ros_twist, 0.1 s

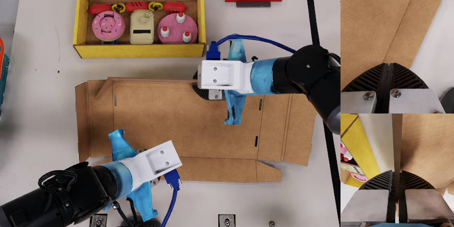R 353 -86 254, 24 60 -76, -96 3 -28, 2. L 186 11 215, 24 -34 -91, -91 -39 -9, 0. Camera 122 -29 834, 27 1 -96, 0 -100 -1

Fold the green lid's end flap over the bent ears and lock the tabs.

right_twist: {linear: {x: 0.058, y: 0.007, z: -0.102}, angular: {x: -0.02, y: 0.33, z: 0.04}}
right_gripper: {position: 0.000}
left_twist: {linear: {x: -0.020, y: 0.129, z: 0.000}, angular: {x: 0.05, y: 0.07, z: 0.06}}
left_gripper: {position: 0.000}
